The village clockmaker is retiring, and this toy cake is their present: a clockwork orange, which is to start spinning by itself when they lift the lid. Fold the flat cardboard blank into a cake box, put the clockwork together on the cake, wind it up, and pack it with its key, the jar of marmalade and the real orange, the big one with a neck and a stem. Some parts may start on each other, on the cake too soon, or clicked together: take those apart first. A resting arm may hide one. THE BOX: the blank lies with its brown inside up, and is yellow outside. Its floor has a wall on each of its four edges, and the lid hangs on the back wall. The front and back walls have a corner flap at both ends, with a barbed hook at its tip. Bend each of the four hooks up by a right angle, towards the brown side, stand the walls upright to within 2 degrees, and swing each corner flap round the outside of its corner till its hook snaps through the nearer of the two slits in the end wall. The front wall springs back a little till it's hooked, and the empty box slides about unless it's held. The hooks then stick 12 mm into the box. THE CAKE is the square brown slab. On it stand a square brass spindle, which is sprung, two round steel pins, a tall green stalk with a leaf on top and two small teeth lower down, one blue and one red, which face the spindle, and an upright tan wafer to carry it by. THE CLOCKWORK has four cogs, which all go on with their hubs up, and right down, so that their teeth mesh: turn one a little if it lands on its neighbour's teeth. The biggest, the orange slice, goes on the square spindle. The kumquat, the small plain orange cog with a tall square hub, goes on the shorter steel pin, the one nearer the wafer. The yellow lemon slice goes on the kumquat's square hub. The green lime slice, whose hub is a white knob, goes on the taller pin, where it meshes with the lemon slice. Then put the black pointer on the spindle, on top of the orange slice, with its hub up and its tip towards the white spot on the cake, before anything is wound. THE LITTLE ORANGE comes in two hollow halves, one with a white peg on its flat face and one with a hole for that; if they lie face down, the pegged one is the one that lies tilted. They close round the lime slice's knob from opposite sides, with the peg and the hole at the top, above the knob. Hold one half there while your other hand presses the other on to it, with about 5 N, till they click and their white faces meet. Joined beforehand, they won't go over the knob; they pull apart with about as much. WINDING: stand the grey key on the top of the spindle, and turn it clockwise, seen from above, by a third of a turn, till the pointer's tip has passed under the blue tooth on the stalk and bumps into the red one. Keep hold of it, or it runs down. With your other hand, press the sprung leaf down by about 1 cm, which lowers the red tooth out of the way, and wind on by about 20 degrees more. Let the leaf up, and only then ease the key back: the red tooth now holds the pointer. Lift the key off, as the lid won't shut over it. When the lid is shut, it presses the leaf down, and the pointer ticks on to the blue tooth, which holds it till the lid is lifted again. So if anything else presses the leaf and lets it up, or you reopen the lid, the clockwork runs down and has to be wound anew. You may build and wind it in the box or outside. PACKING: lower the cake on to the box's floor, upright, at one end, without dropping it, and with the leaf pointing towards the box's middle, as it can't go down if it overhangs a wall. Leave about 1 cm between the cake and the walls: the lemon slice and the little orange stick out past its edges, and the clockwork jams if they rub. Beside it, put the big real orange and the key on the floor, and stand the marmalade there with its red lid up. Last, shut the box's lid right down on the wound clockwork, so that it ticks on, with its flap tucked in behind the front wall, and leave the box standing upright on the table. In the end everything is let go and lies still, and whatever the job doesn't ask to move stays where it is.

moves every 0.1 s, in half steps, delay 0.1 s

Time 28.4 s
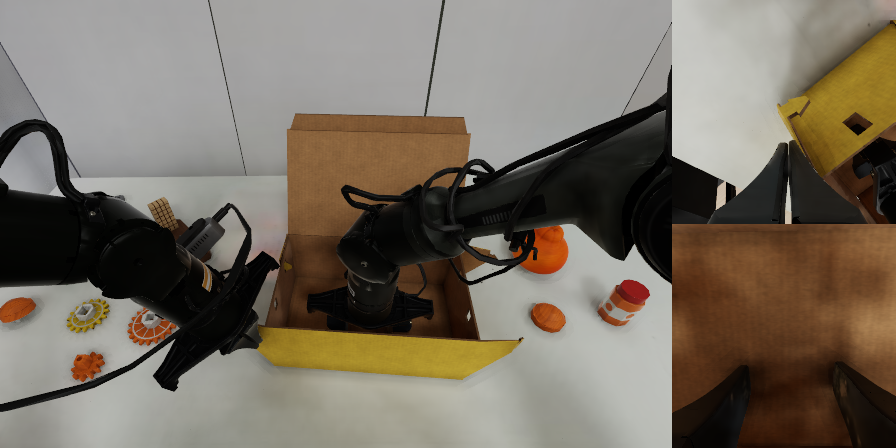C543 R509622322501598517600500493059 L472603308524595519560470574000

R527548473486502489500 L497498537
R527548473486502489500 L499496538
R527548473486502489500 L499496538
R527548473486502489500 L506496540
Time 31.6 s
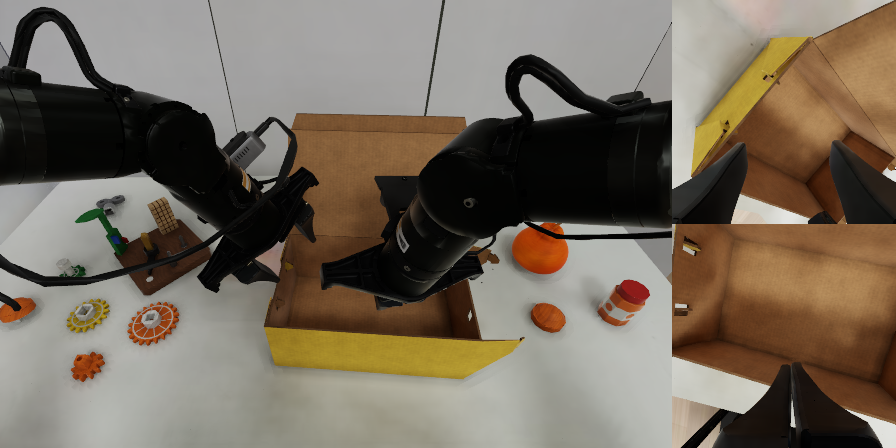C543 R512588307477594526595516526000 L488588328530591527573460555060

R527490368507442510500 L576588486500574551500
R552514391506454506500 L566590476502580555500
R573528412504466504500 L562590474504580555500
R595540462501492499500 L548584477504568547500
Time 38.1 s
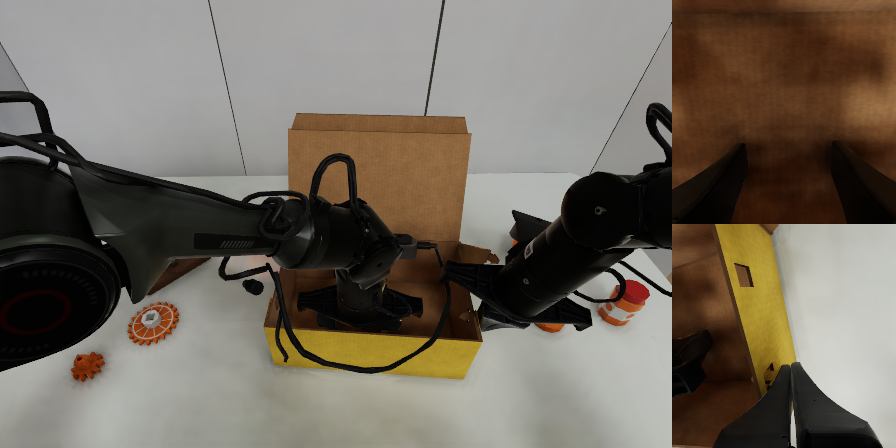C543 R543604314482597518594523475000 L505622323502599517600499493060

R470490510503502506500 L465564468486500517500
R470490510504502507500 L465564468484498516500
R472492509504502507500 L466564466484498516500
R472492509504502507500 L466564466484498516500
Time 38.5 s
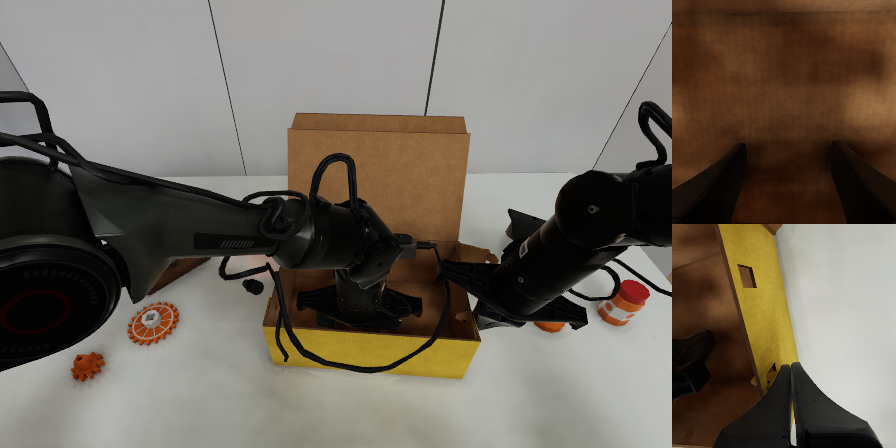C543 R542604314482597518594522475000 L505622323502599517600500493060

R487494507501502504500 L466564466484498516500
R503498508500500503500 L466564466484498516500
R517502508497500500500 L466564466484498516500
R528504506497498497500 L466564466484500516500
R533478521500524503500 L466564466484498516500
R531450534503550511500 L466564466484498516500
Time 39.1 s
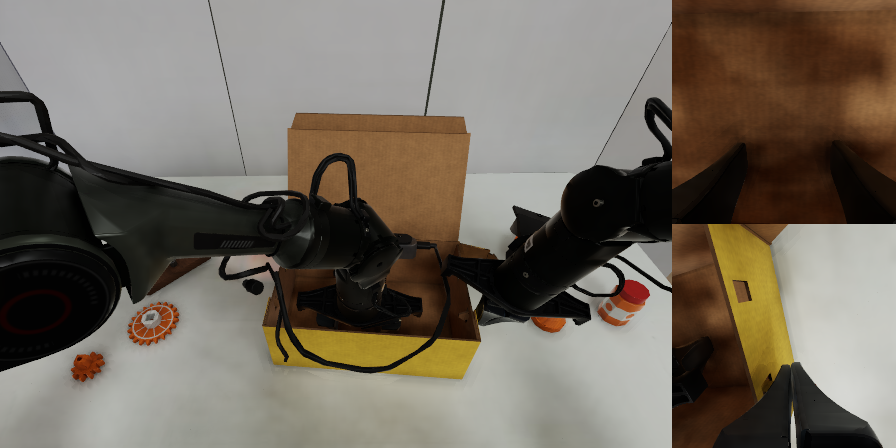C543 R545604316482597518593523472000 L505622323502599517600500493060

R530428549507572521500 L466564466484498516500
R530416555509580525500 L466564466484498516500
R533420561507582527500 L466564466484498516500
R533426564504582530500 L466564466484498516500
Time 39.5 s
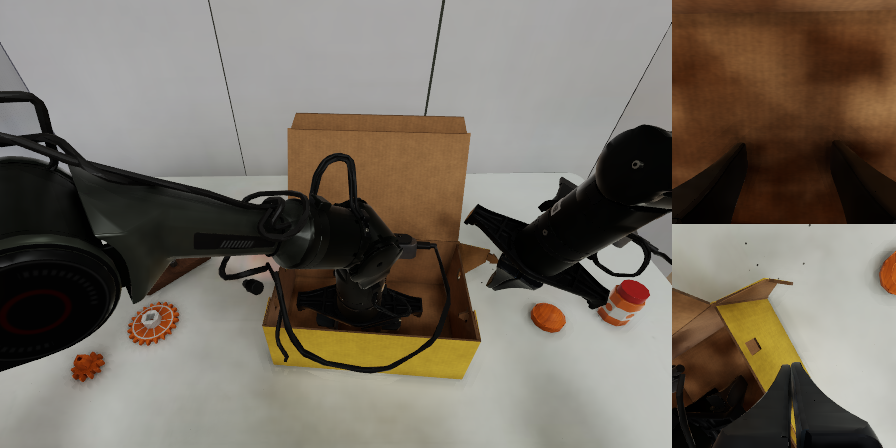C543 R550593327481593531572535439000 L505622323502599517600500493060

R537448571499580530500 L466564466484498516500
R540468573492580531500 L466564466484498516500
R534516562477576528500 L466564466484498516500
R528554548466574528500 L466564466484498516500
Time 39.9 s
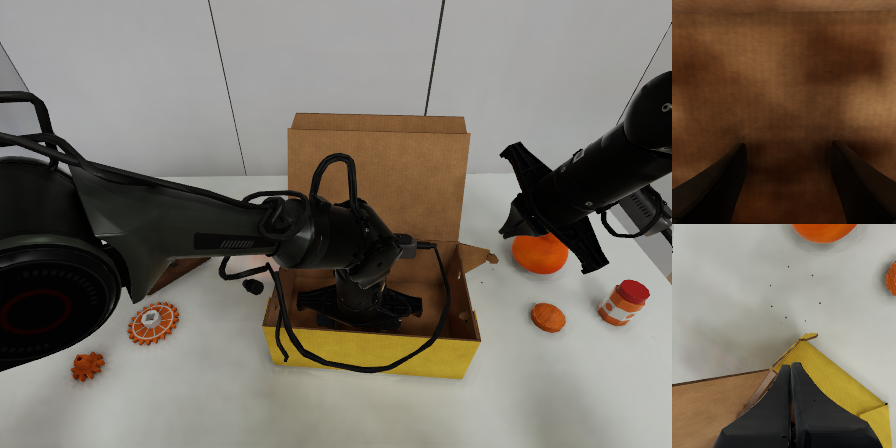C543 R556587340482590539532543415000 L505622323502599517600500493060

R516582527458570526500 L466564466484498516500
R510592513455568526500 L466564466484498516500
R503580500460558520500 L466564466484498516500
R500566494466548517500 L466564466484500516500
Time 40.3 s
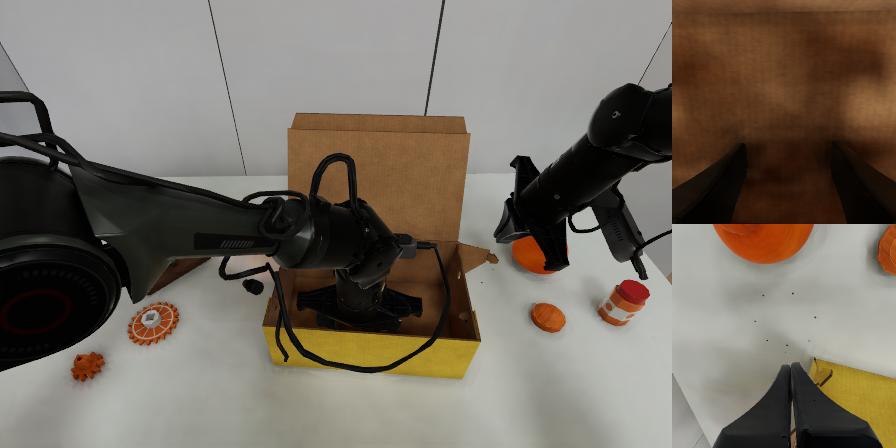C543 R559601345483595525493524403000 L505622323502599517600500493060

R499538493479530510500 L466564466484498516500
R499516493487516504500 L466564466484498516500
R499502493493506501500 L466564466484498516500
R499498493 L466564466484498516500
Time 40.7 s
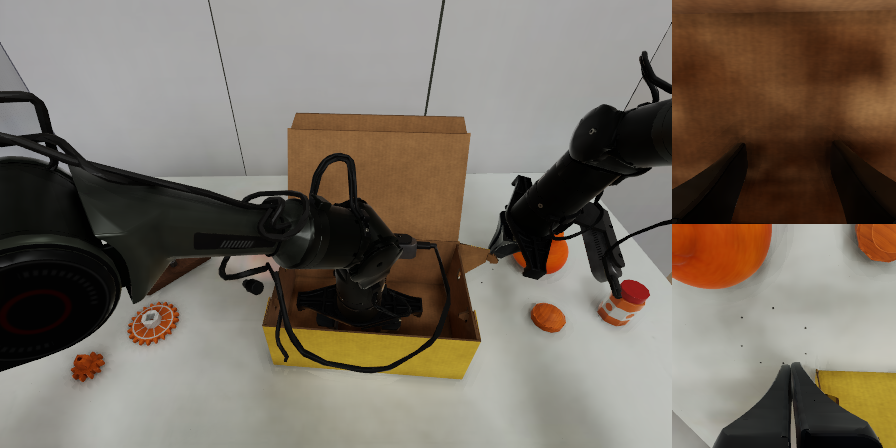C543 R559606346482596521481517403000 L505622323502599517600500493060

R499498490 L466564466484498516500
R499500490 L466564466484498516500
R499500490 L466564466484498516500
R499500490 L466564466484498516500
R499500490 L466564466484498516500
R499500490 L466564466484498516500
R499500493 L466564466484498516500
